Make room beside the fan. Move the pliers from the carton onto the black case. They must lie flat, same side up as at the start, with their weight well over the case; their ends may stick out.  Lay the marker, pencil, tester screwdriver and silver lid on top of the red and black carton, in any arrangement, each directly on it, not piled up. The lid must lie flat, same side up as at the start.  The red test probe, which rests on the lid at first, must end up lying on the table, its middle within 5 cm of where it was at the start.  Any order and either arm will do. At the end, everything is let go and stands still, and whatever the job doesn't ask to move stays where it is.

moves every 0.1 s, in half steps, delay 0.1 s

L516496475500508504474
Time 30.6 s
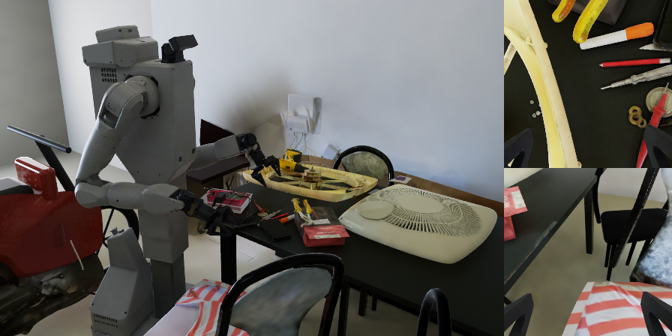C520 R483689615587538469465502406089e335675674 L523687727552582478424534445089e399684763

R504498499 L531492450502516510474
R504498500 L545484443501520508487e584510456
L553480446502520506500e581506442
L545486437499518509500
L540488436502518510500
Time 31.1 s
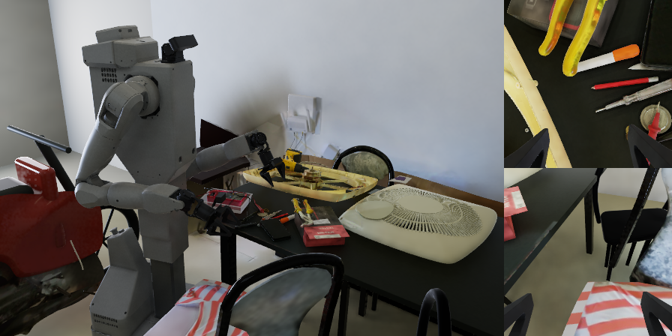C520 R483689615587538469465502406089e335675674 L530686713539587470413524457063e415685757

L545486443503518508500
L549488448505518507500e584490469
L546490445503520509500e580488464
L544490439503520509500
L545492437503520509500
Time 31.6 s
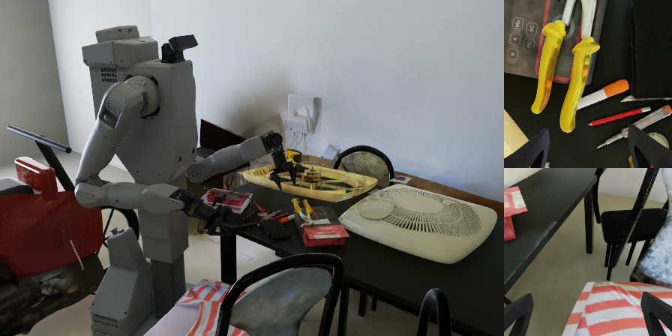C520 R483689615587538469465502406089e335675674 L539685700526591467406517471063e434683751

L542492442503518509500
L543494444503518509500
L547498449505518509500e614466543
L555498463509516507500
L549506465507514508500
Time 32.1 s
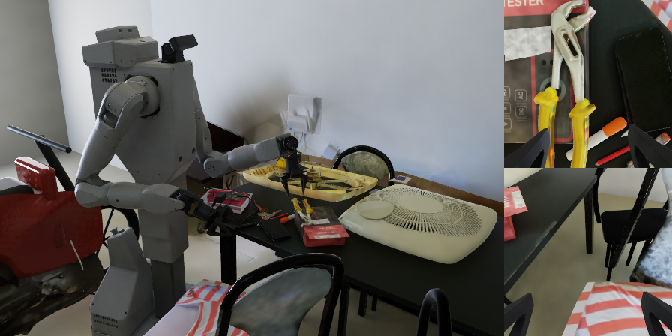C520 R483689615587538469465502406089e335675674 L548686681508594466401505491063e457677751

L543514467507514506500
L530520466505514507500
L516520462503512508500
L511508477501506504500
L508508493
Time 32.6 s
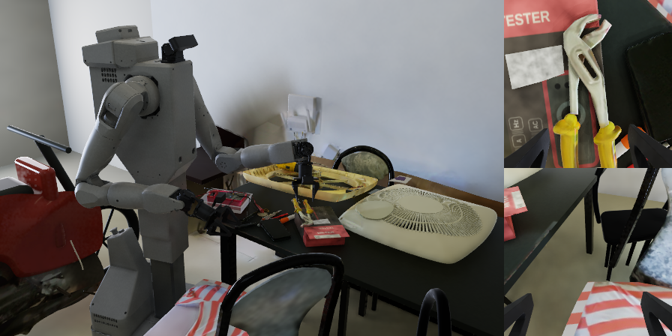C520 R483689615587538469465502406089e335675674 L555690675499595470400499500063e468671748

L504514499e506500517
L500520500e504500522
L499522503
L506516511
L505516507
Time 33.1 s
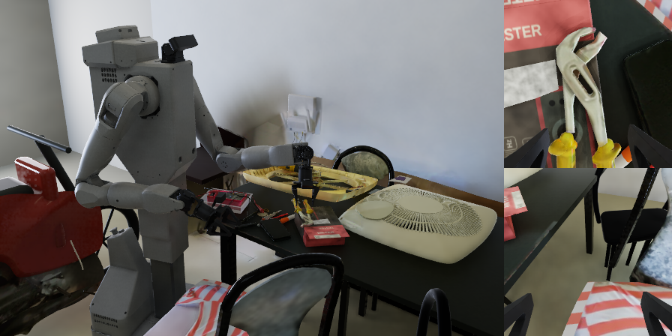C520 R483689615587538469465502406089e335675674 L554692672498595469400499502063e469670748

L503516503
L501518502e503500514
L499512503e504500516
L503506508
L503504508
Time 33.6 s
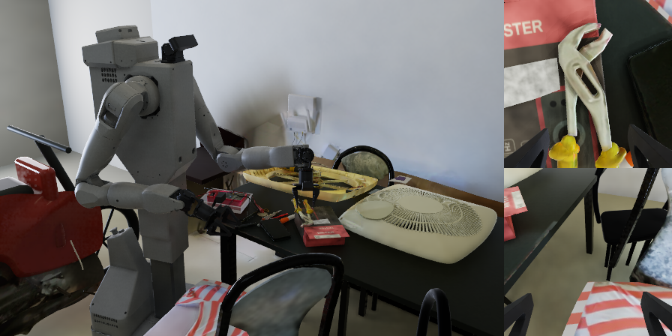C520 R483689615587538469465502406089e335675674 L554695672499595468400499502063e469670750

L502502506
L502502506
L503502503
L503502503
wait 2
L501514497
L500524494
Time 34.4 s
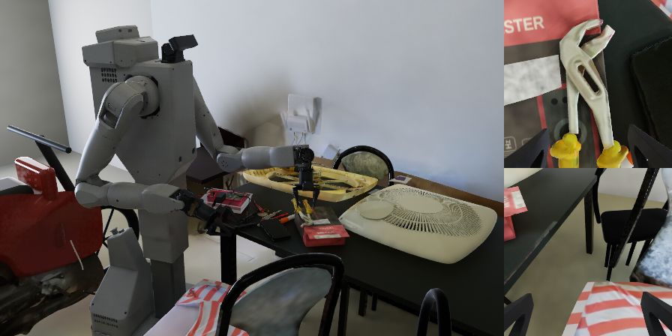C520 R483689615587538469465502406089e335675674 L555695673499595469400500501063e469670750

L497528491
L495524491
L494520489
L494516489e500500504
L494516489e502500506
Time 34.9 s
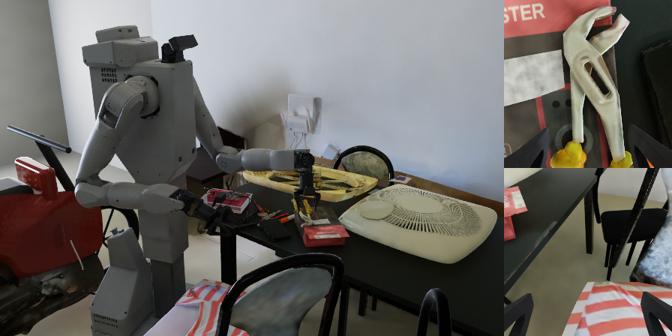C520 R483689615587538469465502406089e335675674 L556701673500595470400500500063e468671749

L498516494
L502514499
L499508498
L499502496
L499500496
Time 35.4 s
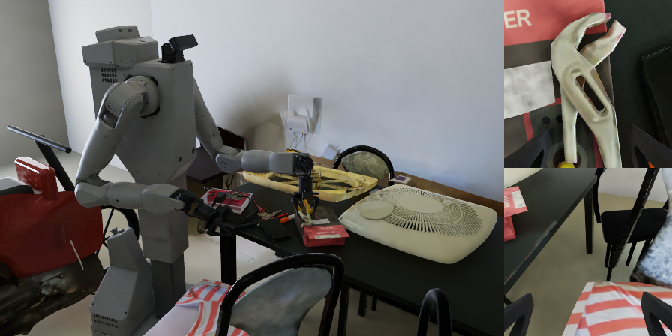C520 R483689615587538469465502406089e335675674 L555704671500595470400500501063e468671749

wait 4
L499502498
L500504500
L500504500
L500504500
L500504500500500500469
L500502500500502500469
L500502500499500498482
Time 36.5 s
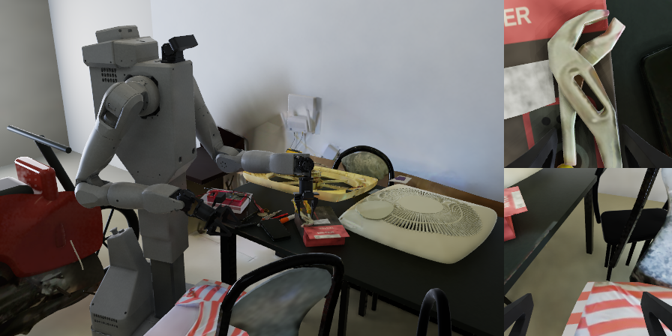C520 R483689615587538469465502406089e335675674 L555705671499595470400500502046e468671749

L501502502499500498487
L500502500500500500487
L500500500500500500487
L500486500
L500472500
L500478500
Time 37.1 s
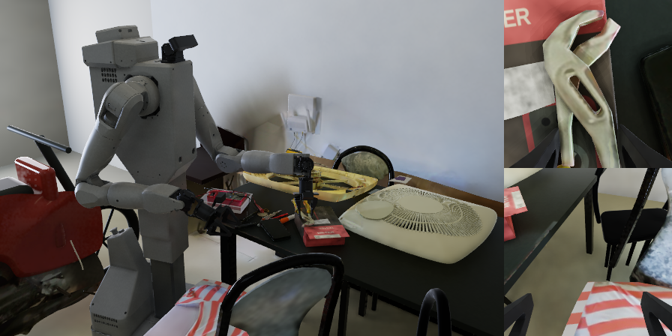C520 R483689615587538469465502406089e335675674 L554704671499595469400500502046e468671749

L501482497
L503488497
L504488499
L504488499e509496507
L503488497
L509488501
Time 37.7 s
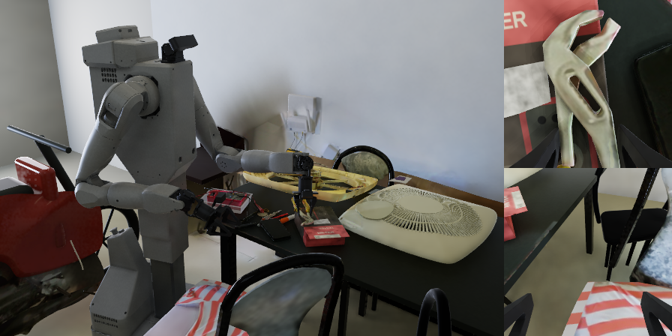C520 R483689615587538469465502406089e335675674 L554703671499595470400499502046e468671750

L502490495
L500494496
hold
hold
hold
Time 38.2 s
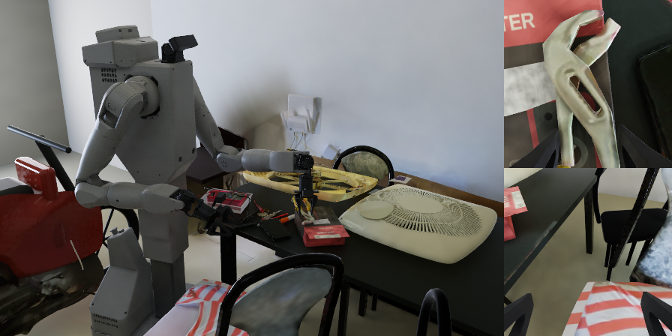C520 R483689615587538469465502406089e335675674 L555702671499595469400500502046e469670750

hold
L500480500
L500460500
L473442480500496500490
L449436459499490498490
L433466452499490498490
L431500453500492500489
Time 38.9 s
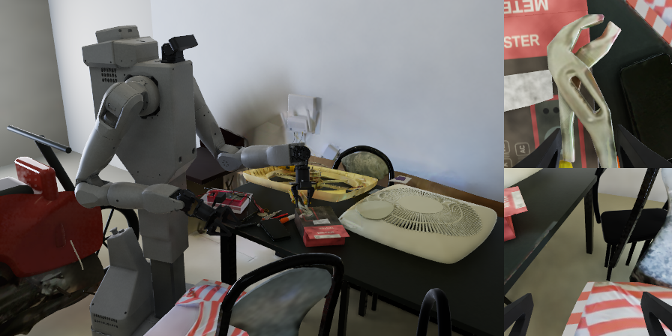C520 R483689615587538469465502406089e335675674 L550690667502595468400501496036e470670751

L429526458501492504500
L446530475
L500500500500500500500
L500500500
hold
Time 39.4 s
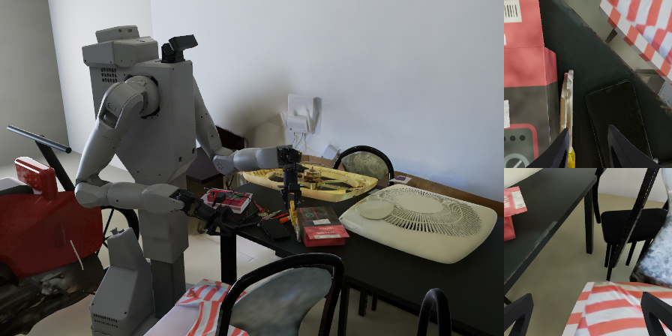C520 R483689615587538469465502406089e335675674 L539690658502595468400500493031e465673748

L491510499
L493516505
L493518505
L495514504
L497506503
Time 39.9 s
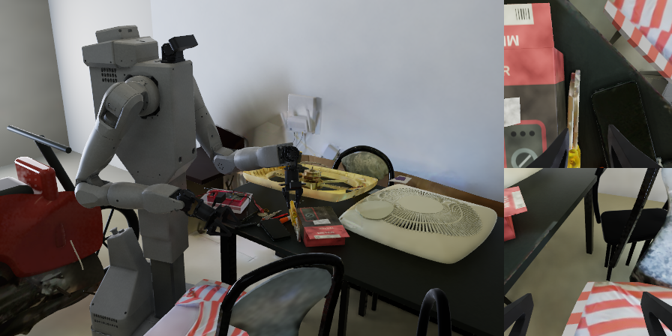C520 R483689615587538469465502406089e335675674 L540689659503595468400501492031e465673749

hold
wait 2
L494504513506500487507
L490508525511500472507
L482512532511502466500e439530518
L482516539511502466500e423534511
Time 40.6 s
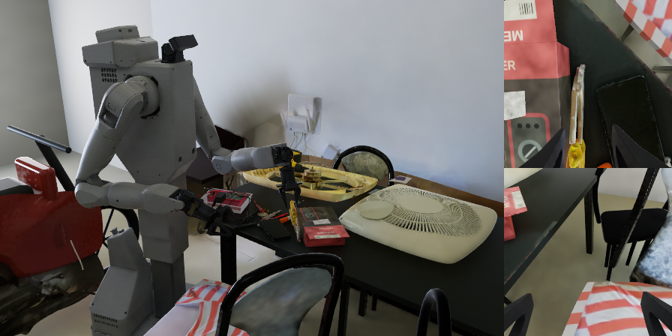C520 R483689615587538469465502406089e335675674 L539689661516595472401515493037e461675751

L475520531510504469500
L475514524510504469500
L483510528509506467500e414526510
L490512536508506465500e401526502
L486518537507504466500e395524509
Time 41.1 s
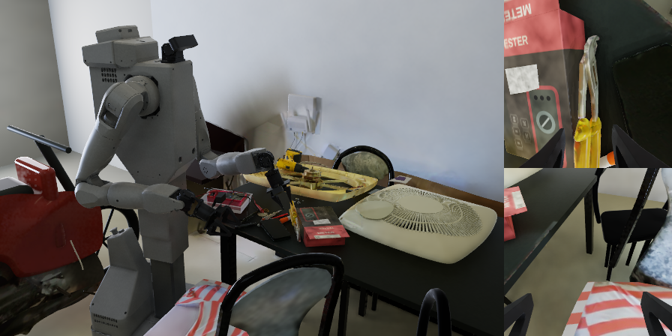C520 R483689615587538469465502406089e335675674 L538692672550585482413550498037e442682757

L473524525505508468500
L477520525505508468500
L486518533507508468500e413508524
L493518539507508466500e413506524
L490522536503508467500
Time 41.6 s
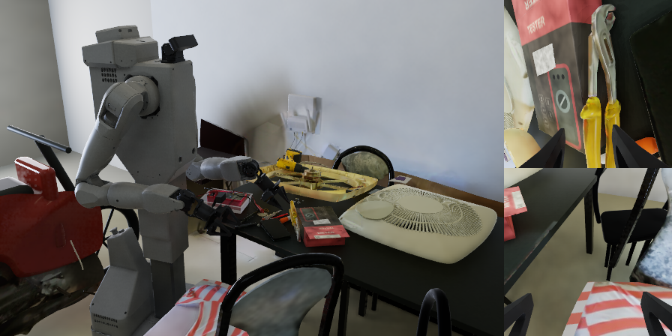C520 R483689615587538469465502406089e335675674 L536695677571568482432573506037e424685762

L484526527503510469500
L490524529503510469500e448496549
L494522536505510466500e452494550
L493526532502510471500
L494524524503508484500
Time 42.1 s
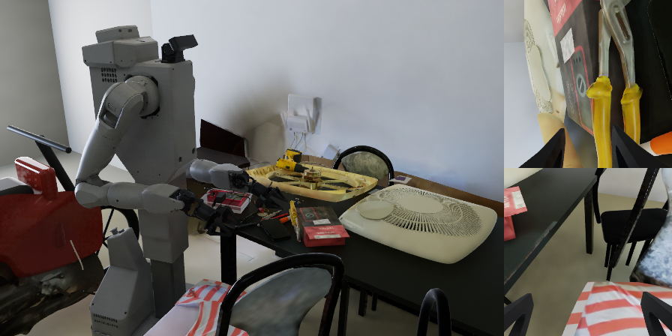C520 R483689615587538469465502406089e335675674 L534697683588542476459591511037e410685771

L499518522501506487500
L502508516500508483500
L502508518500506483500
L499516520501506487500
L503516509502504495500
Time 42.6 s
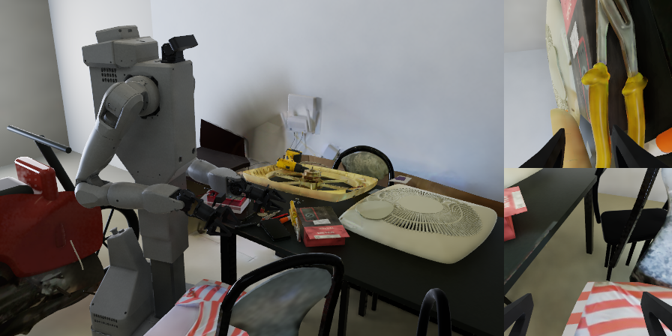C520 R483689615587538469465502406089e335675674 L534699687592528471475596513037e406683778

L511510502
L515504499
L514496497
L508496499
L504496500
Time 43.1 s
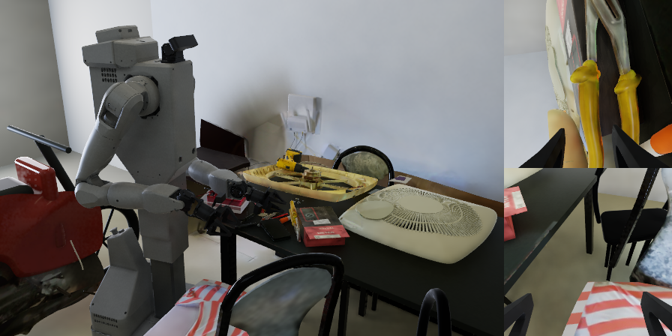C520 R483689615587538469465502406089e335675674 L535702688592527471476596515037e407683780

L504498500
L504498500
L504498500
L504498500
hold
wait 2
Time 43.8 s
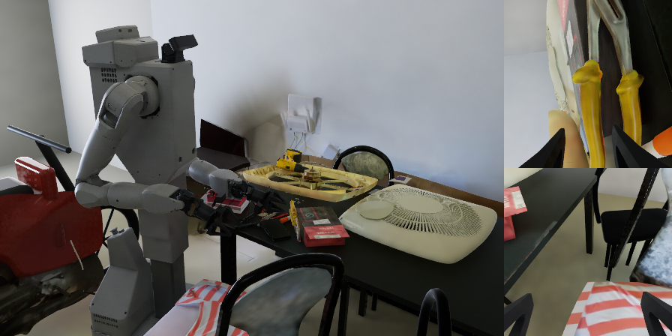C520 R483689615587538469465502406089e335675674 L535701688592527470476596515037e408683779

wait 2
L516506496
L530510495
L537510495
L525502497
L516502492
L514504491
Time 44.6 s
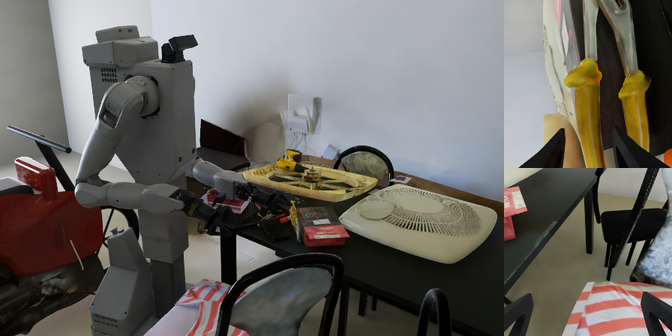C520 R483689615587538469465502406089e335675674 L541704688592527470476596516037e412684778

L514506493
L516500492
L513498495
L512502493
L512502493
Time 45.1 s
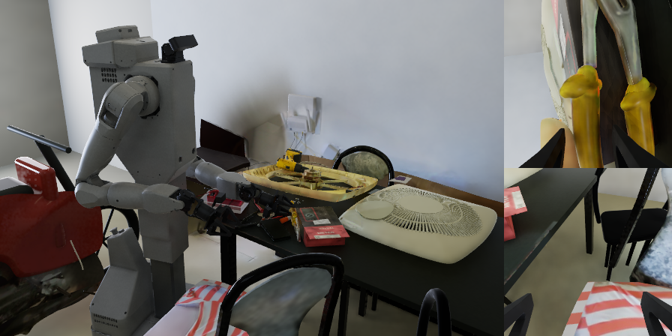C520 R483689615587538469465502406089e335675674 L544705686591528470476596516037e414684776

L509502495
L503498497
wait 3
L501500497
L506502498
L506502498
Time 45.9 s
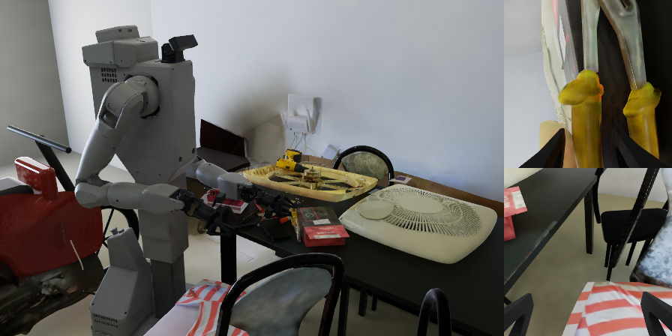C520 R483689615587538469465502406089e335675674 L546706686591528470476596515037e415684774

L504498499
L502496499499500498471
L502498499499500498471
L500502500500500500481
L500502500501500502481
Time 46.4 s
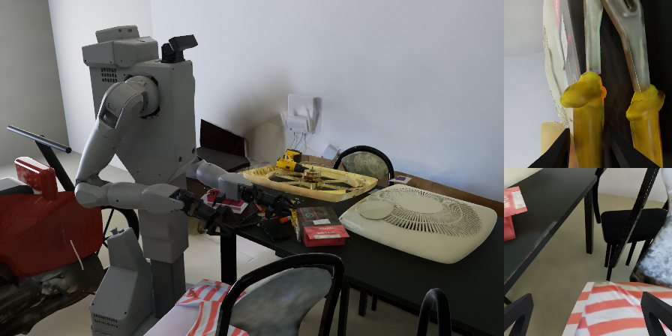C520 R483689615587538469465502406089e335675674 L547705685592526470477596515029e416684774

L501500502500500500481
L492478501
L481456501
L485462499
L496472500498500494490
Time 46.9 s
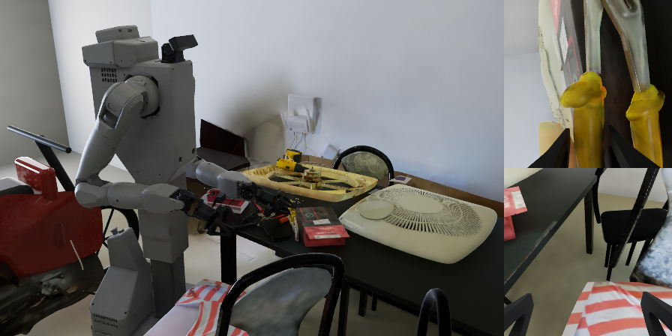C520 R483689615587538469465502406089e335675674 L544703685590530470473595515029e415684774

L503484501
L503482501
L503482501500500494490
L502482499500500494490
L503486501
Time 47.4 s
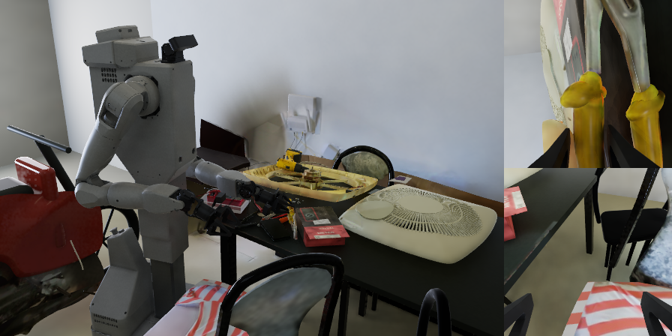C520 R483689615587538469465502406089e335675674 L544702685591529470474595514029e414684775

L502490499
L502494499
hold
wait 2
L494496496499494515490
L486496490500488530490
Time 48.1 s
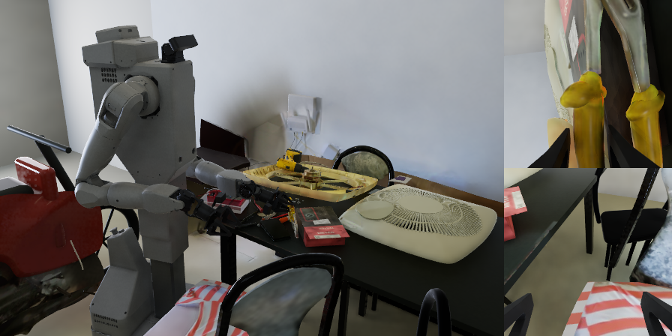C520 R483689615587538469465502406089e335675674 L544702686591531471473595515029e414684774

L483488483497486533490
L485480476495486532490
L484486474495488534490
L485490478495488534490
L488492479495488534490
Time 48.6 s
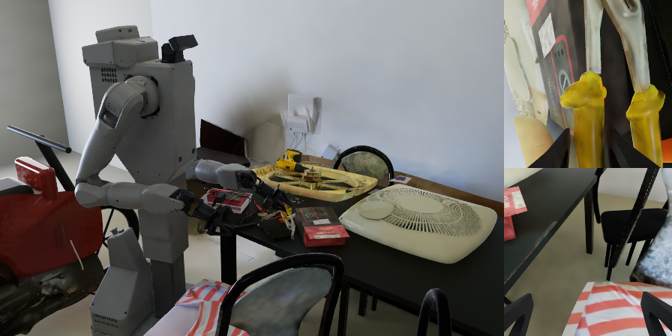C520 R483689615587538469465502406089e335675674 L539701684580557482444582510029e416685767

L487494475493490534490e507500433
L486496473492490535490e506498430
L484498474490490536490
L484502474490492538490
L488504479490492538490
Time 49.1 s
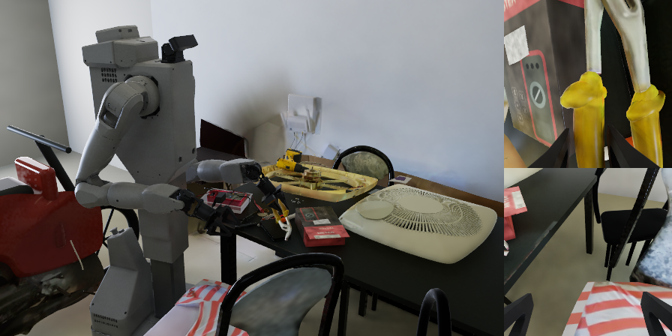C520 R483689615587538469465502406089e335675674 L534702679560579485420561500029e420685754

L490506478488492536490
L487506475488492536490
L484510474487494539490
L483512472485496540490
L487514475484496538490
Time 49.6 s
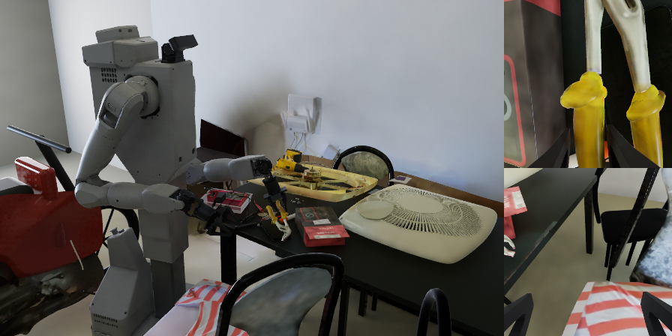C520 R483689615587538469465502406089e335675674 L532704676534592482406533490029e426683744

L485514476484496538490
L483516476482498539490
L483518476480500539490
L487518481485500529490
L487516483490502519490e520498508
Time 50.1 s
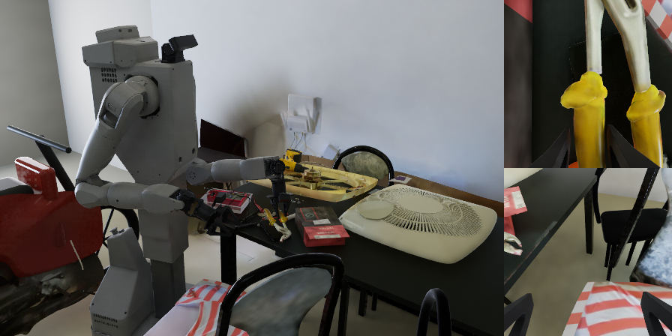C520 R483689615587538469465502406089e335675674 L530708673508595471402503483029e432682738

L486514484492502514490e516500515
L485514488492502514490
L490516497494502513490
L489516493495502515490
L490508491495502510490e516500513
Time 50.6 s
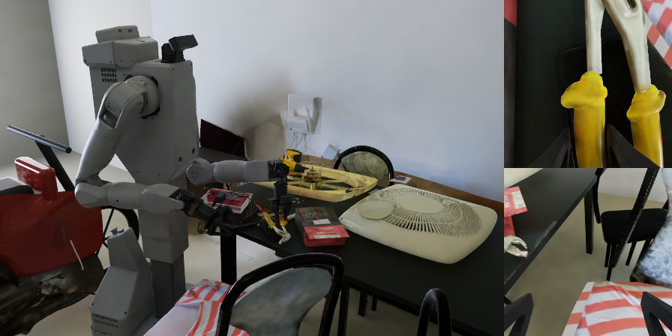C520 R483689615587538469465502406089e335675674 L529712672500594466402494482029e435681739

L488500490495504508490e512500515
L493498498498502505490
L490500497
L489500493498502505490
L489498493496502506490
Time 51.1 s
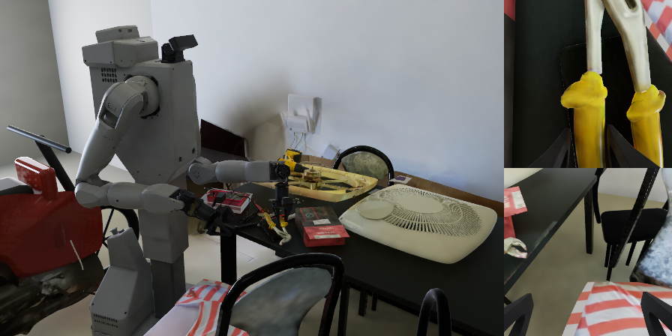C520 R483689615587538469465502406089e335675674 L530713672499594466402493483029e436681741

L492498495498502505490
L493500494
hold
hold
hold
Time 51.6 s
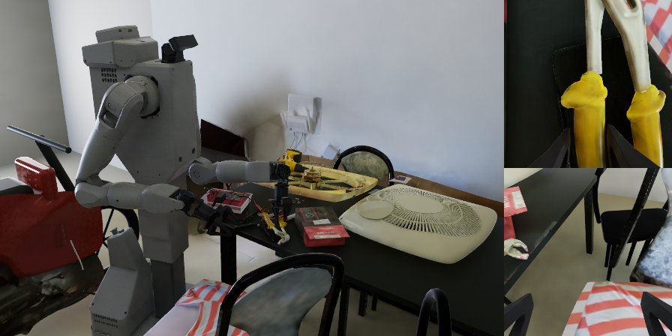C520 R483689615587538469465502406089e335675674 L529713671497594465402490484029e437681741

L500506500
L500512500
L500516500
L500516500
L498516501e503502514
L498516501e504502518
L501512508500500500514
